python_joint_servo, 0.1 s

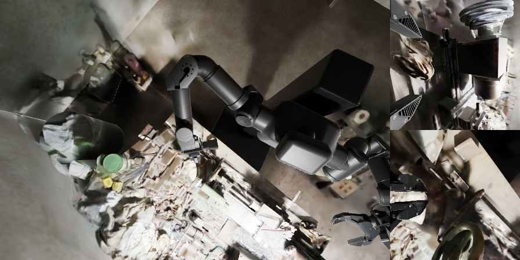R joints 155 -67 -129 -138 2 -7 35, 289 -290 87, 19 30 -94, 75 57 33, 18. L joints 43 29 83 -148 39 68 -62, 262 445 232, 74 -30 -60, -37 -93 1, 108. Camera 278 -325 1176, -12 -6 -99, -49 87 1
right.servo_j([2.699, -1.162, -2.247, -2.402, 0.029, -0.126, 0.619])
right.gripper.move(0.018)
left.servo_j([0.756, 0.511, 1.450, -2.584, 0.676, 1.178, -1.077])
left.gripper.move(0.108)

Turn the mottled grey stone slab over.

right.servo_j([2.715, -1.162, -2.251, -2.308, 0.250, -0.352, 0.615])
